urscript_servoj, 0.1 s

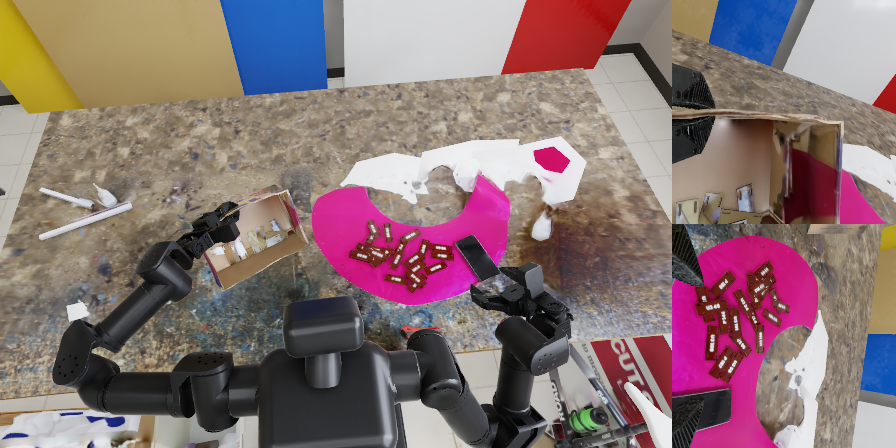R joints 23 -25 -71 -151 4 74 95, 268 -446 259, 75 31 -59, 38 -92 1, 95. L joints -43 80 -40 -129 23 34 -19, 561 243 260, 79 -38 -48, -60 -29 -75, 3. Camera -141 -31 1329, 50 -2 -87, -9 -100 -2
servoj([0.4063, -0.4340, -1.2412, -2.6364, 0.0730, 1.2987, 1.6658]) # right
rq_move(0) # right
servoj([-0.7439, 1.3956, -0.6947, -2.2575, 0.3935, 0.5945, -0.3234]) # left
rq_move(247) # left

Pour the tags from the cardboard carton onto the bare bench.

servoj([-0.7448, 1.3956, -0.6937, -2.2557, 0.3938, 0.5921, -0.3224]) # left
rq_move(255) # left
